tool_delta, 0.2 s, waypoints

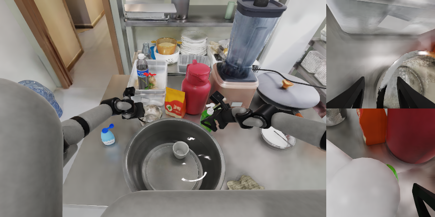R 207 553 479, -55 67 50, 68 0 74, 86. L -116 596 549, 27 76 59, 96 -29 -7, 42. Base. Camera 645, 0 72 69, 100 0 0

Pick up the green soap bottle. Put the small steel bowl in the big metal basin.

R500500500500500500499 L500500500500500500501 B500500500
